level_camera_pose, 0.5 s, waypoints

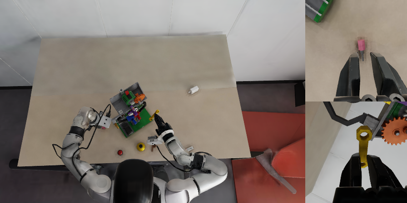R 24 881 293, -41 21 89, -45 -89 0, 9. L -262 1044 293, 18 98 -5, -30 0 -95, 15. Camera 1092, 1 92 38, 100 -1 0
R506720323459521589455411500009 L434761323518598495470500405015

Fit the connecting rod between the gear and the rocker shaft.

R494708324463498593469406486000 L434761323518598495470500405016
